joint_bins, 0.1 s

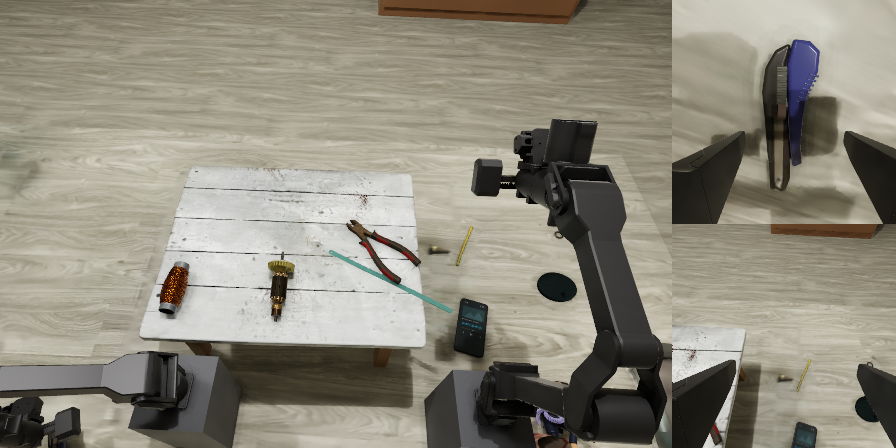R joints 0 69 74 -43 0 -1, 353 -313 579, 78 -1 -62, 0 -100 2, 86. L joints 103 152 71 -10 0 78, -79 651 52, 0 -1 -100, 42 -91 1, 73. Camera -174 7 1140, 57 1 -82, 5 -100 2

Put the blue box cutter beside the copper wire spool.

128 128 128 128 128 128 255 128 128 128 128 128 128 214
